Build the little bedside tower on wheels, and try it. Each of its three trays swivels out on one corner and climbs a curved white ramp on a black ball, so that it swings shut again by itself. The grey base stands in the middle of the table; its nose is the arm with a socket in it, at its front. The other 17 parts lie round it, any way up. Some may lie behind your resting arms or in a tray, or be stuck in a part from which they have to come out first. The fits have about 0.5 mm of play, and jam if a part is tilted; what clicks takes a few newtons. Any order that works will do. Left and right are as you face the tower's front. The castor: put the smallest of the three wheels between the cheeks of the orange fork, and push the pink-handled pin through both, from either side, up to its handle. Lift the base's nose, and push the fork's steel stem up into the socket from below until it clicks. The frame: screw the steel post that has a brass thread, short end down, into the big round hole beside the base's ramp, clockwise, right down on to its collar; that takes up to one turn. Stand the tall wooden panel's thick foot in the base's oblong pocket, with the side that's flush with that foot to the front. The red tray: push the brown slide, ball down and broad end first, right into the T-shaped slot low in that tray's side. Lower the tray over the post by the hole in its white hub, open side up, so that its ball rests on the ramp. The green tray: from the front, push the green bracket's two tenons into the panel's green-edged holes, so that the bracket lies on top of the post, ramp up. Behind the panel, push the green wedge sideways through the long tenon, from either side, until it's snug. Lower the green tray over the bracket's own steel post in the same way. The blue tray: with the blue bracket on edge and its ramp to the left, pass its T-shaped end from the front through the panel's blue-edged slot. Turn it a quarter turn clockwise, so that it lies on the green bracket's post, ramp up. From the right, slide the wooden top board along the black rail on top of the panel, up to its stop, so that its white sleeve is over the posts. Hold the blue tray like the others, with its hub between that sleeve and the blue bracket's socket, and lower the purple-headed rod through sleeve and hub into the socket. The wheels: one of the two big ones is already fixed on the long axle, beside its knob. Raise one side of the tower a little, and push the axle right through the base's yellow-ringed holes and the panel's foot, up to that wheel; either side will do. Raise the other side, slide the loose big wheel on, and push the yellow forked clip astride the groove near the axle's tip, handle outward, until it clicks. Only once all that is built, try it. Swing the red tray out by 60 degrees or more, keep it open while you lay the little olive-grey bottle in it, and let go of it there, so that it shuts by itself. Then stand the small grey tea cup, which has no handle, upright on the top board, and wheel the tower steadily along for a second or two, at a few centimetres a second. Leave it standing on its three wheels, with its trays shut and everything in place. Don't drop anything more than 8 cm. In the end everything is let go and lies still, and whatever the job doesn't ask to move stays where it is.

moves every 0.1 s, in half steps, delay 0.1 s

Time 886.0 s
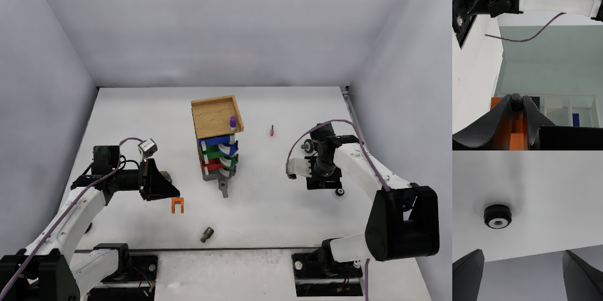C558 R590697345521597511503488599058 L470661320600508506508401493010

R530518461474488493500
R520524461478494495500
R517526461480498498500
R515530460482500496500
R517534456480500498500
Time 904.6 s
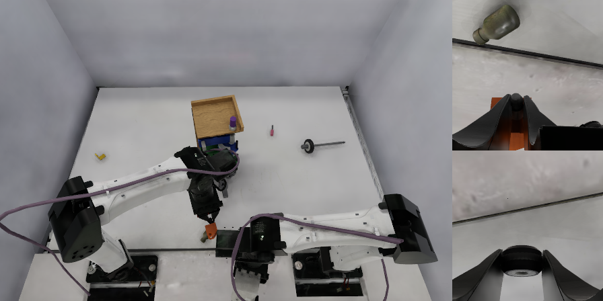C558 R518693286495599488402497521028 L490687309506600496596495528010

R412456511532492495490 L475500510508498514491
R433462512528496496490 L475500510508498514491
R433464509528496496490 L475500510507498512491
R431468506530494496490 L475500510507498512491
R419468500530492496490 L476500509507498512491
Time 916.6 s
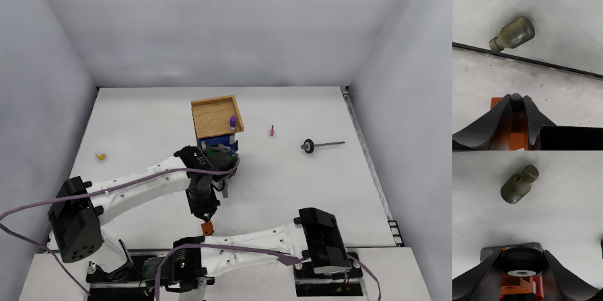C558 R485688292501597525400499506028 L487687310500600500596500529010

hold
hold
hold
hold
hold
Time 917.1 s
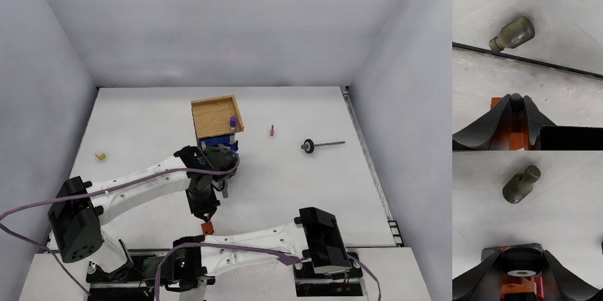C558 R485688291502597524400500506028 L487687310500600500596500529010

hold
hold
hold
hold
hold
R498504501
R498506501
R498506501
R500506500
R500504500
R500502500
hold
hold
hold
hold
R499504498
R499506498
R499506498
R499506498
R499504498
R500502500
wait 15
R503504500
R504506502
R504506502
R502506503
R498500501
R497496500
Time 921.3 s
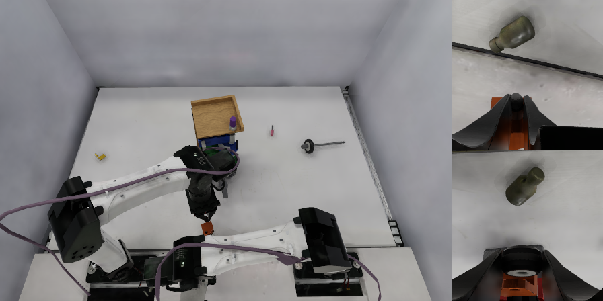C558 R486689292503597524400501506028 L487687310500600500596500529010

hold
R498496501
R496496501
R496496501
R496496501
R496496501
R496496501
R496496501
R496496501
R496496501
R496498501
R496498501
R496496501
R497496500
R497496500
R497496500
R496496501
R496496501
R494498499
R493498501
R493498501
R493498501
R496498501
R496496501
R497496500
R497496500
R497498500
R496498501
R496496501
R497496500
R497498500
R497496500
R497498500
R497496500
R497498500
R497496500
R497496500
R497496500
R496496501
R496498501
R496498501
R496498501
R498496504
R499496506
R500496510
R501496512
R503496513
R504496512502500503490
R507496512
R507496512
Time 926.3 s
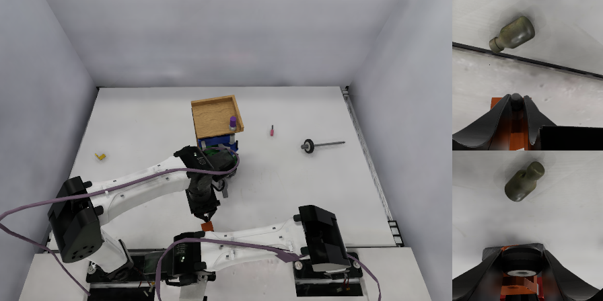C558 R486689293503597524400502506028 L487687310500600500596500529010

R512496516
R514494517
R515494516
R516494520
R515494519
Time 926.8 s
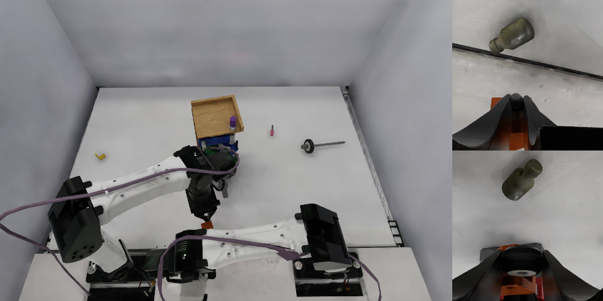C558 R485689295502597523400500505028 L487687311500600500596500529010

R515494516
R514494514 L499500496
R514494514 L499500496
R514494514 L499500496
R514494514 L499500496
R511494514 L498500494
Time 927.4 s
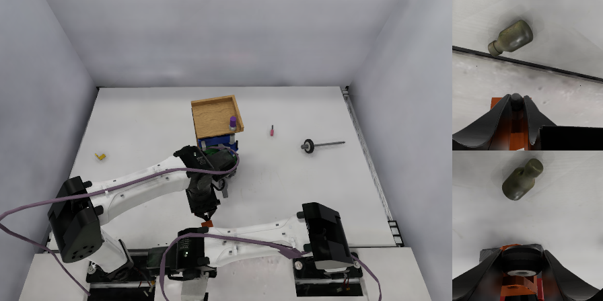C558 R486689295501597523400499505028 L487687311500600501596500529010

R510494513 L498500494
R506494511 L495500494
R506494511 L495500494
R506494511 L494500492
R506494511 L494500492
R506494511 L494500492
R506494511 L494500492
R506494511 L494500492
R506494511 L494500492
R505494509 L494500492
R506494508 L495500494
R505496506 L494502492
R505496506 L494502492
R505496506 L494502492
R505496506 L494502492
R505496506 L494502492
R505496506 L494502492
R505496506 L495502494
R505496506 L495502494
R505496506 L495502494
R505496506 L495502494
R505496503 L495502494
R507496499503504498490 L495502494
R509496498503504498490 L493502495
R509496495503506498490 L495502494
R509496495503506498490 L493502495
R509496495503506495490 L495502494
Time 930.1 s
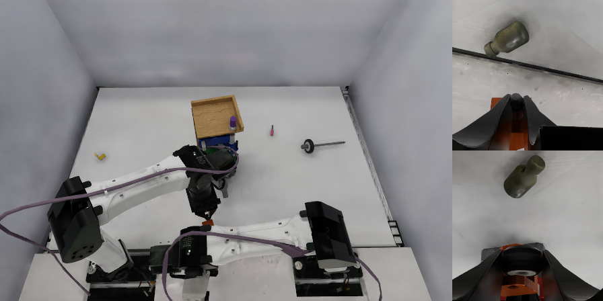C558 R487689296501597523400499506028 L487687311501600501595499530010

R503498495 L496502498
R500500490 L501504507
R498500491 L501504507
R498500494 L501504507
R498500497 L501504507
R497500500 L501504507
L501504507
R496500498 L501504507
R495500497 L499504506
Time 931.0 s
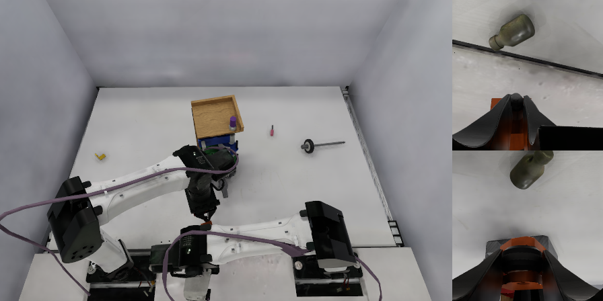C558 R488688297502597526400501507028 L487687310500600499595500530010

R493500495 L498504504
R493500495 L498504504
R493500495 L498504504
R493500495 L498504504
R493500495 L500504503
R492500496 L497504502
R493500495 L497504502
R493502495 L498504501
R495502497 L500506503
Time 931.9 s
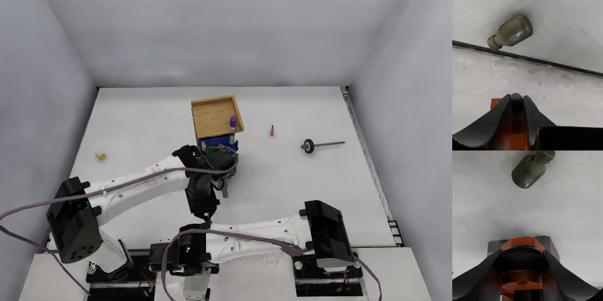C558 R488688298503597525400501508028 L487687310501600500596499530010

R495502497 L500506503
R492502493 L500504503
R491502492 L500506503
R491502492 L498506501
R491502492 L498506501
R491502492 L498506501
R491502492 L500506503
R491502492 L500506503
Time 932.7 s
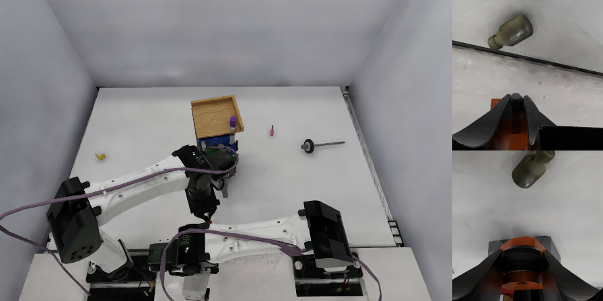C558 R488688298504597525400502508028 L487687310501600500596499529010

R492502493 L500506503
R492502493 L500506503
R492502493 L500506503
R492502493 L500506503
R492502493 L500504503
R492502493 L500504503
R492504493 L500504503
R492502493 L500504503
R492502493 L500504503
R492502493 L500504503
R495502494 L500504503
R495502494 L500504503
R495502494 L500504503
R495502494 L500504503
R495502494497498505490 L500504503
R495502494495498504490 L500504503
R495502494494498505490 L502504503
